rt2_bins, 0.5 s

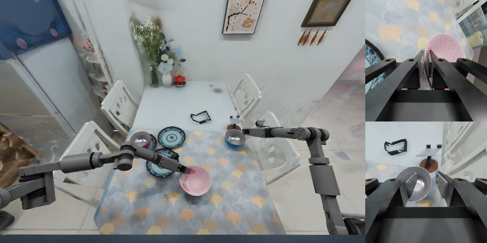R 619 -363 128, 69 15 -71, 15 -99 -6, 38. L 411 -16 73, 10 -68 -72, -62 -61 49, 6. Base. Camera 58 0 743, 72 1 -69, 0 -100 -1

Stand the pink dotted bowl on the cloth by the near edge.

0 128 128 128 128 128 128 130 131 125 120 127 128 129 255 128 128 128
